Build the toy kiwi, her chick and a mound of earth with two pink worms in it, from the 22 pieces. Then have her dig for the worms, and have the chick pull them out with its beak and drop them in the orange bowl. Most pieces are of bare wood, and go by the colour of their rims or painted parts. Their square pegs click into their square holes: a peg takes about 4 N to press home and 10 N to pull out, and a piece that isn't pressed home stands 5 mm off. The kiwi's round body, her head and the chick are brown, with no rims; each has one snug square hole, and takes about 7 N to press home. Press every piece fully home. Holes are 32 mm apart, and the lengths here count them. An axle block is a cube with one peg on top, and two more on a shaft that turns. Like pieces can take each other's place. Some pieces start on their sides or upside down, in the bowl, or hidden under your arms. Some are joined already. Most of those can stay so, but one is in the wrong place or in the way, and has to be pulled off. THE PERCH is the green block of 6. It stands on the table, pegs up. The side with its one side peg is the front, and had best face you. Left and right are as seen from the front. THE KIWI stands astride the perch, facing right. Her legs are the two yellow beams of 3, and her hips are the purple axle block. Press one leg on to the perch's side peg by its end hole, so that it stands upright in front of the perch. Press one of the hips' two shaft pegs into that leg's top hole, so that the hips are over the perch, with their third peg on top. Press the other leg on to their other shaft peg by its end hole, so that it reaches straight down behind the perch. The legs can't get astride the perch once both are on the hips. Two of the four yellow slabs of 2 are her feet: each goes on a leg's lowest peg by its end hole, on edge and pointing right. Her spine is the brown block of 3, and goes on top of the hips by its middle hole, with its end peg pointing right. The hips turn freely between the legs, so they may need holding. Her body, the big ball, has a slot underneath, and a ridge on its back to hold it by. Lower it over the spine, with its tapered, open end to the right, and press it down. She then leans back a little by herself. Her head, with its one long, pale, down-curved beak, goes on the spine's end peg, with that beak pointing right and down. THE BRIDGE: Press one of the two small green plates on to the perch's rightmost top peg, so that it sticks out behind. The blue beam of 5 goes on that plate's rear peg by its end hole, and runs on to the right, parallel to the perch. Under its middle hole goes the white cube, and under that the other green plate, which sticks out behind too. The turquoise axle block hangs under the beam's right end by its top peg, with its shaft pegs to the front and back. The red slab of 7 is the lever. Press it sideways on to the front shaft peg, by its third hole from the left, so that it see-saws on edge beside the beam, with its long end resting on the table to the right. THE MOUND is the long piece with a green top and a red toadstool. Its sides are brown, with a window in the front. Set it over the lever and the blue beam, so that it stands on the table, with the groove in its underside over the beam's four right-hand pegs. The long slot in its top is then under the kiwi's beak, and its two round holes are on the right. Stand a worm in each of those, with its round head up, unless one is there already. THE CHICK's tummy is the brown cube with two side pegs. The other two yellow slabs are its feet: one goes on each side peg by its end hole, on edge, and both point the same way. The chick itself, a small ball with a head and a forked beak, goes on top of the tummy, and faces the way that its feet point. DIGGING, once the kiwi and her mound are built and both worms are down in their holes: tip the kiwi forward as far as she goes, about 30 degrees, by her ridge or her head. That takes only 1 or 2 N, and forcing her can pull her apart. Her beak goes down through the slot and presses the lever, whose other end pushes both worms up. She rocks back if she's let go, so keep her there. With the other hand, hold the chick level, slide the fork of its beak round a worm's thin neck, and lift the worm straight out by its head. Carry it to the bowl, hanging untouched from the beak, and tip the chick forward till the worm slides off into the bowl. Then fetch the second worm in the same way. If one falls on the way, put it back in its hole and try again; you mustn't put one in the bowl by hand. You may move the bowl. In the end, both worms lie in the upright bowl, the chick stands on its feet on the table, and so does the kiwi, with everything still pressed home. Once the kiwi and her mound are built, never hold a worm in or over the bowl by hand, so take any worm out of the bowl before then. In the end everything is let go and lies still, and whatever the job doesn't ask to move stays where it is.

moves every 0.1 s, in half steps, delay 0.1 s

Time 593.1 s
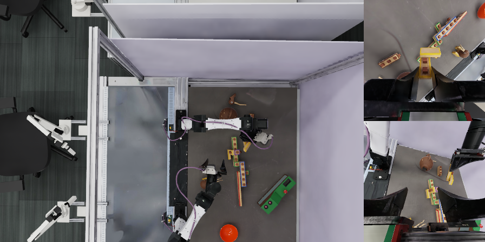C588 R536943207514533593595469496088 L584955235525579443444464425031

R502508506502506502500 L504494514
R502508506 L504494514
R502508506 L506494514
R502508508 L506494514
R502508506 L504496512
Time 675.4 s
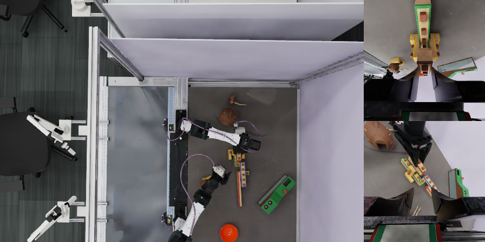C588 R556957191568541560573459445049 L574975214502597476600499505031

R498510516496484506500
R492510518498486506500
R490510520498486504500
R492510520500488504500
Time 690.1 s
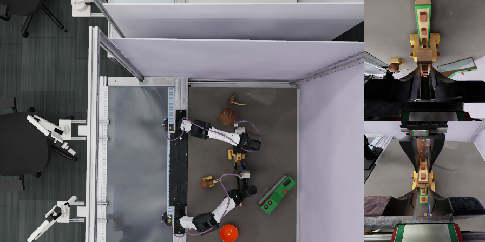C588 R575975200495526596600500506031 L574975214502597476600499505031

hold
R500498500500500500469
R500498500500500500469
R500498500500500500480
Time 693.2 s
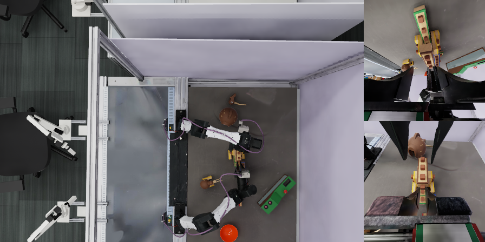C588 R575976200495526596600499505013 L571967218501598481598495480067

L481484538518558482500
L483484540518558484500
L483486542518558486500
L481488542520558486500
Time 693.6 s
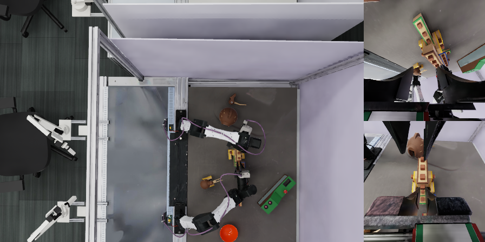C588 R575976200495526596600499505013 L568967221503599486589491456067

L483488544520558486500
L485488544520558486500
L483492546520560488500
L483498548520560492500
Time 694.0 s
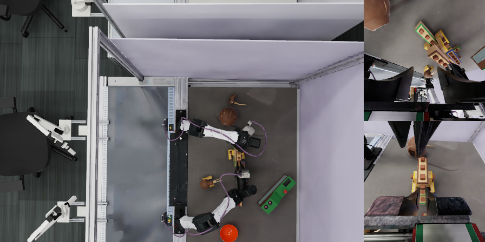C588 R575976200495526596600499505013 L566966226505600491575491434067

L483502550520560492500
L481506552522558494500
L481506552522558496500
L487504548520554496500
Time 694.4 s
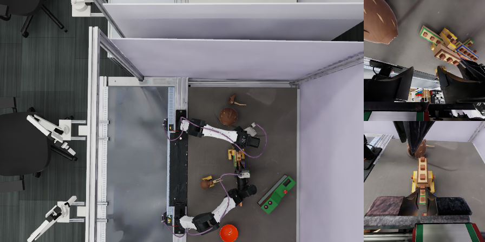C588 R575976200495526596600499505013 L564966231506600497555494416067

L491504540518544496500
L491504538516538496500
L493504536514534496500
L497502534514534496500
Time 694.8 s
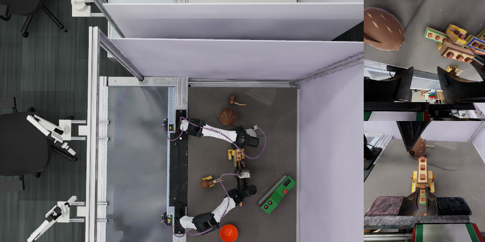C588 R575976200495526596600499505013 L562967235505600501537499407067

L501500530512528496500
L503502528512524496500
L500502526510522496500
L500502522508518496500
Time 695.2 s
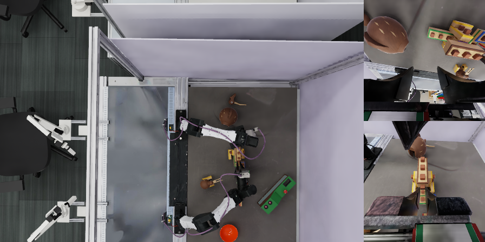C588 R575976200495526596600499505013 L561967237506600504525502403067

L502500520506512496500
L504498516506508494500
L506498514506504494500
L506498512504504494500
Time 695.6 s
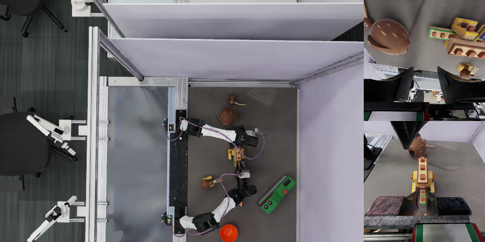C588 R575976200495526596600499505013 L561968238506600505520503402067

L506498512504504494500
L504498512504504494500
L504498512504502494500
L504498512504502496500
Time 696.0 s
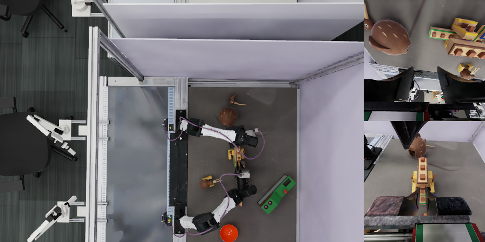C588 R575976200495526596600499505013 L561968239506600505520504402067

L504498510504502496500
L506498510504502496500
L506498510504502496500
L506498512504502496500
L506498512504502496500
L506498510504502496500
L506498510504502496500
L506498510504502496500
L506498510504502496500
L506498510504502496500
L504498510
L504498508
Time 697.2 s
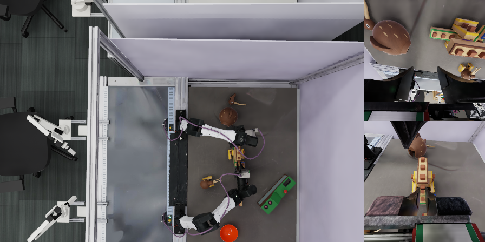C588 R575976200495526596600499506013 L561968239506600506519504402067

L504498506
L502500502
hold
L500500506502506498500
L498500510504512498500
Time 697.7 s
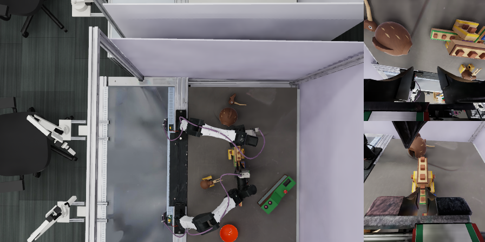C588 R575976200495526596600499506013 L561967240507600506519505402067

L496502518508524500500
L493502526512534500500
L493504534514542502500
L493504538516548502500
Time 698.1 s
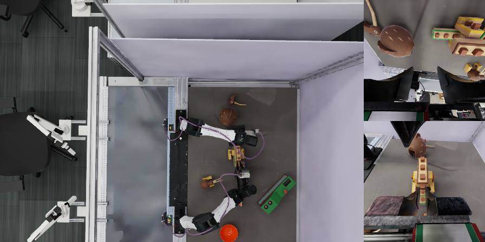C588 R574976200495526596600499506013 L561968242508599509509508401067

L497502540516552504500
L497502540518554504500
L499502540518556504500
L497502540520556506500
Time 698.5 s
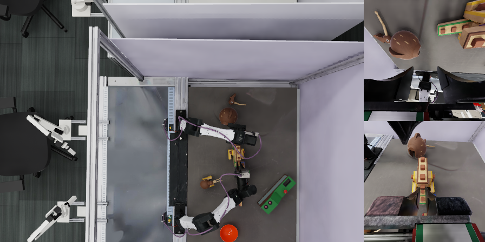C588 R574976200495526596600499506013 L560968247509599513485515402067

L499500540520556506500
L501498540520556506500
L503498540518554508500
L503498538518554510500
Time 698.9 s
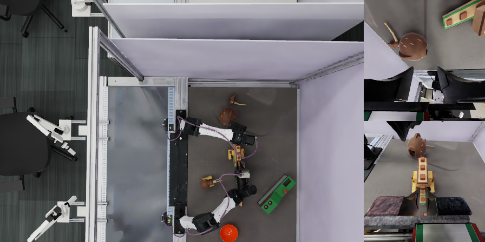C588 R574976200495526596600499506013 L559968253510598519460522411067

L505498538518554510500
L503498538520554512500
L503498536520554512500
L505496536520554512500
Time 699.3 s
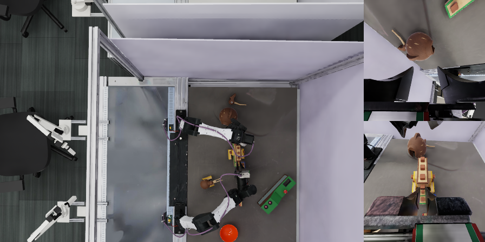C588 R574976200495526596600499506013 L560968257510596524439525425067

L507498534520554512500
L507498534520554514500
L509500532520554516500
L509502532520554516500
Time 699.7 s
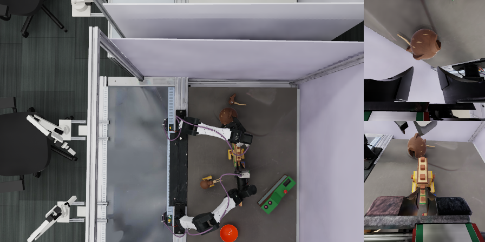C588 R574976200495526596600499506013 L560967262511595530421527445067

L509506530520552518500
L509506530520552518500
L510506526520552518500
L510506526522552518500
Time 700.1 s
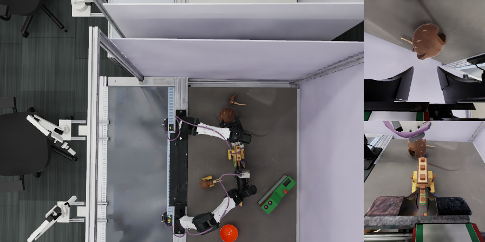C588 R574976200495526596600499506013 L561968266512593535408523468067

L510506524522552518500
L510506524522552520500
L508502518516538514500
L508504516516538516500
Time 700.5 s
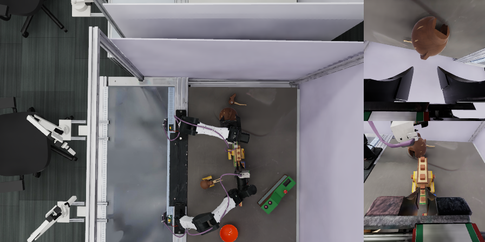C588 R574976200495526596600499506013 L562969269513591540402517493067

L508504516516538518500
L504506518518542520500
L504508518518542522500
L502506516516536518500
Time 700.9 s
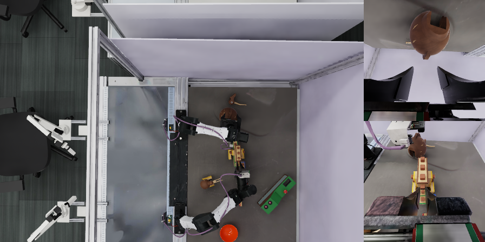C588 R574976200495526596600499506013 L563970271513589544401508514067

L504504512514528514500
L502504508510518510500
L500502506508512508500
L498502504506508506500
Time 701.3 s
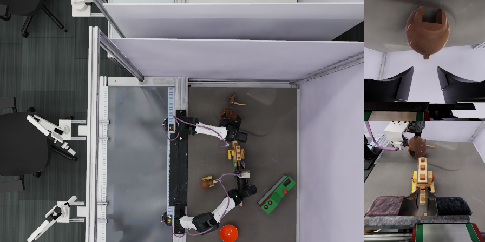C588 R574976200495526596600499506013 L564970272514588546403502525067

L496504504504504504500
L496504504
L496504504
L494504504
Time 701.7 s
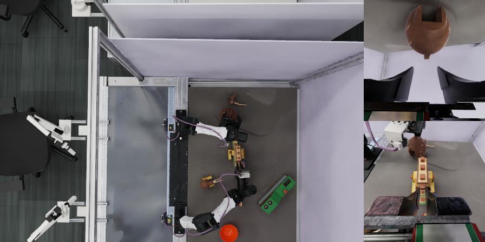C588 R574976200495526596600499506013 L564970272514587547404502527067

L494504504
L494504504
L494504504
L494504504
L494502504
L496500502
hold
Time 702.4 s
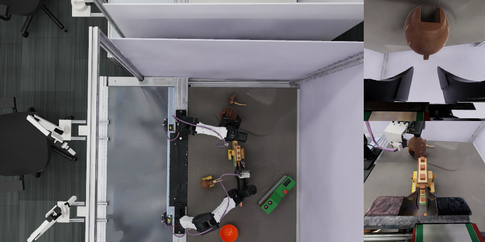C588 R574976200495526596600499506013 L564971272514587547404501527067

hold
L498504504502504502463
L500508508502508502463
L500512510502510502473
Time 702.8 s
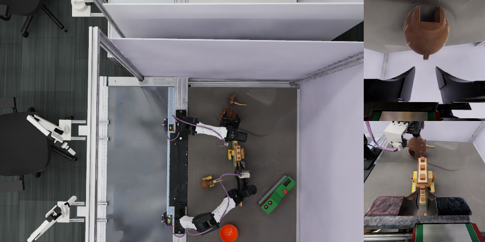C588 R574976200495526596600499506013 L564971273514587547404500528044

L504514510500510500500
L508514510500508498500
L510514508500508498500
L510512506500506498500
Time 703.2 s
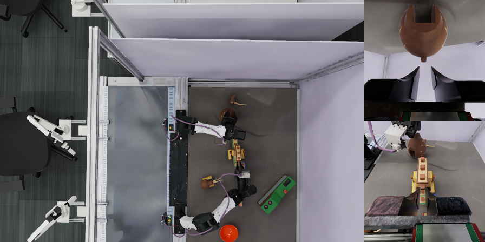C588 R574976200495526596600499506013 L563973275515587547405499531030

L510512504
L510514504
L508516506
L508518508
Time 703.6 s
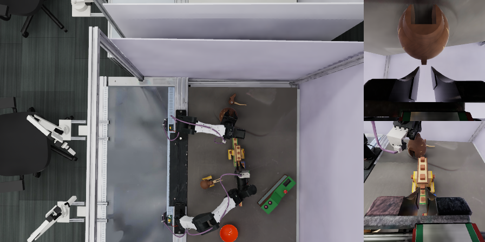C588 R574976200495526596600499506013 L564975276516587547406499533030

L508518508
L508518506
L508520506
L508518504
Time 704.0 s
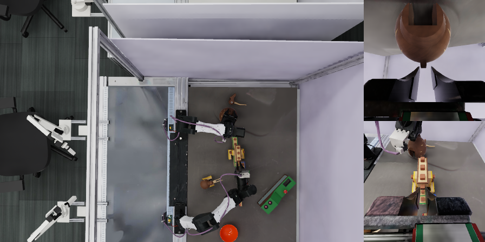C588 R574976200495526596600499506013 L564977277516586548406500533030

L508512502
L508510498
L506508496
L504508498
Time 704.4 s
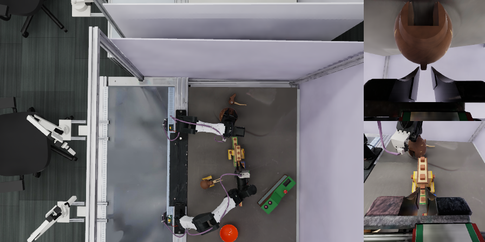C588 R574976200495526596600499506013 L564978278517586548406500533030

L504510498
L504510496
L502510496
L502510498
L502510498
L502510498
L502510498
L502508498
L502508498
L502508496
L502508496
L502508496
L502508496
L502508496
L502508498
L502508498
L502506498
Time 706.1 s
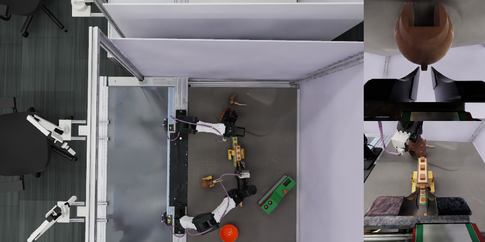C588 R574976200495526596600499506013 L565978278517586548406500533030

L502504498
L500504498
L500504498
L500504498
L500504498498502500470
L500504498498502500470
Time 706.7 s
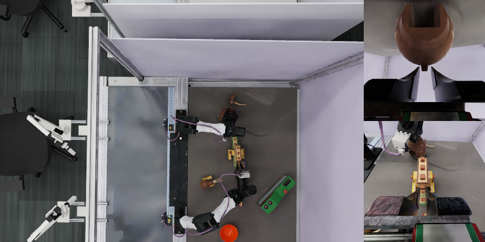C588 R574976200495526596600499506013 L565978278517586548406500533024

L500504498498500502481
L498502498498500502488
L498502498498500502488
L498502498498500502488
L498502498
L498502498
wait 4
L498494498
L500486500
L502466498
L504446498
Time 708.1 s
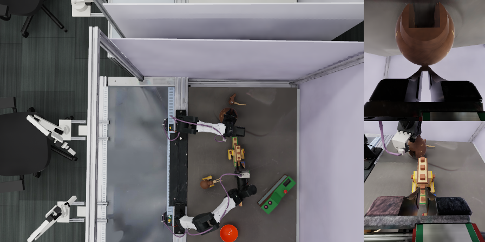C588 R574976200495526596600499506013 L565978278517587547406500534013

L508416496
L514390496504500494490
L512372494506500494490
L506366490506500496490
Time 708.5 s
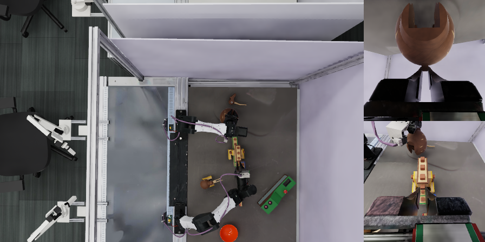C588 R574976200495526596600499506013 L566969277516588544406500534013

L494368486
L484374478504502500490
L473394461502502496490
L467412445500504494490
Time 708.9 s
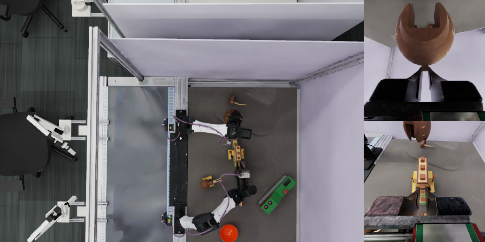C588 R574976200495526596600499506013 L568951274518588543406502535013

L465440425498504490490
L468458415494504486490
L473470423494500482490
L473472425490500478490
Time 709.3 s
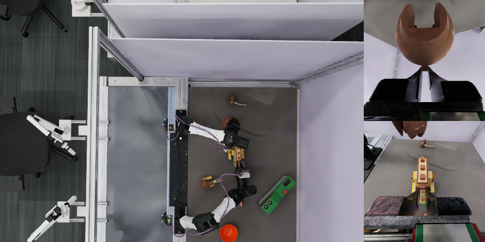C588 R574976200495526596600499506013 L564945262520589540409503540013

L471470425488498474490
L466470421485498472490
L458472419484500474490
L451472423482498474490
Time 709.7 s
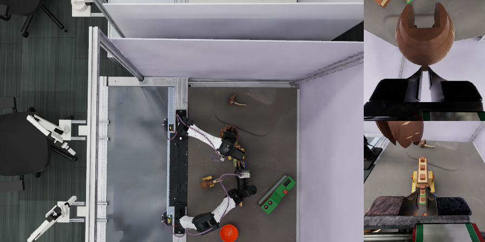C588 R574976200495526596600499506013 L561945248526590535410509544013

L447476429480498476490
L441480433480498478490
L439484435478498480490
L437484437478498480490
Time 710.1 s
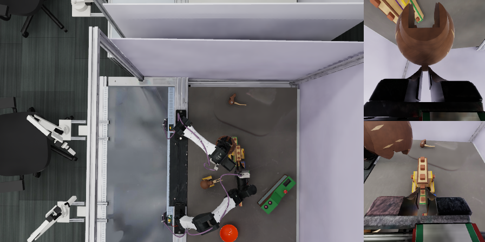C588 R574976200495526596600499506013 L554944234533591527413518546013

L435488439478498482490
L431490441478498484490
L435492449478496486490
L439506453484496490490
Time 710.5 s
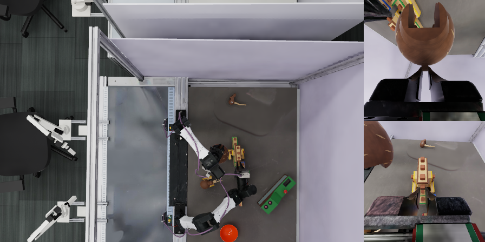C588 R574976200495526596600499506013 L544945223536591518416524548013

L441522457490496494490
L457520473492494494490
L472538479502494498490
L486554480510494500490
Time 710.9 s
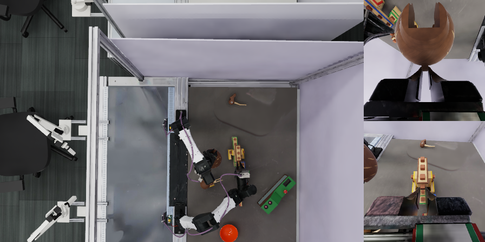C588 R574976200495526596600499506013 L535949217535592516416523549013

L492554482514496500490
L492564482518498502490
L494558488518498502490
L496556492518500502490
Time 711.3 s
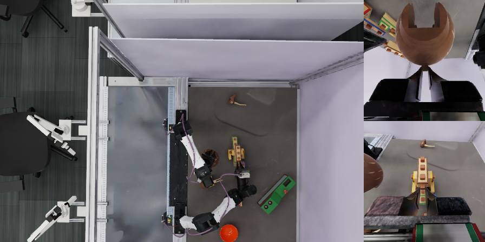C588 R574976200495526596600499506013 L534959215530592526414514549013

L496540496514500500490
L496532498512500498490
L494524500510502496490
L494524502510502498490
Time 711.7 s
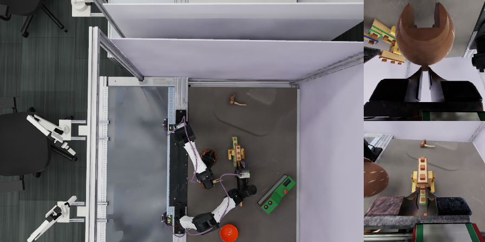C588 R574976200495526596600499506013 L533966214526591534414506550013

L494522504512502498490
L496518504510502496490
L496510504508502496490
L494510506508502496490
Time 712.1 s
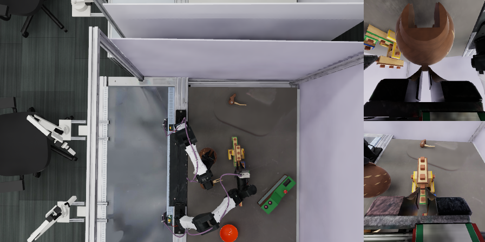C588 R574976200495526596600499506013 L532971215524589538414502550013

L494508506508502496490
L494512508510502496490
L494508506510502496490
L496502506508502496490
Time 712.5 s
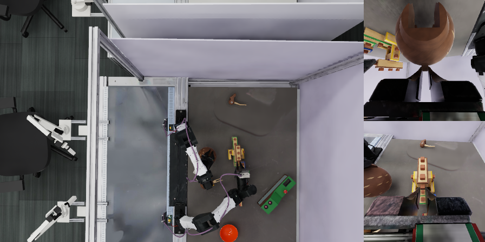C588 R574976200495526596600499506013 L532973215523589540414500550013

L498496504504502494490
L498492504504502494490
L498492506504502494490
L498492506504502494490
L498492506504502494490
L498492506504502494490
L498492506504502494490
L498492506504502494490
L498492506504502494490
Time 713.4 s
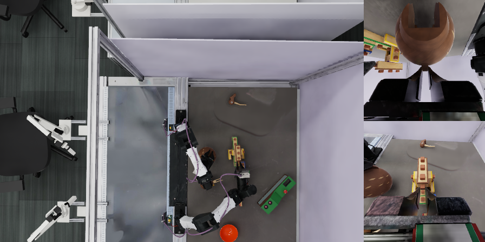C588 R574976200495526596600499506013 L531974215523588541414499550013

L500490508504502494490
L502490508502502494490
L504490508
L504490508
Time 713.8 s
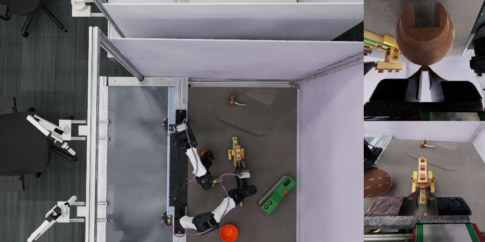C588 R574976200495526596600499506013 L531974215523588542414499551013

L506488504
L506488504
L506488504
L504488504
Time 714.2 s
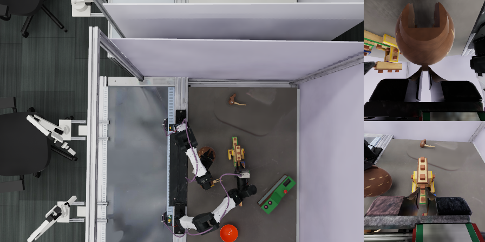C588 R574976200495526596600499506013 L531974215524587542414499551013

L504490504
L504490504
L504490504
L504490504
L504490504
L502490502
L502490502
L500492502
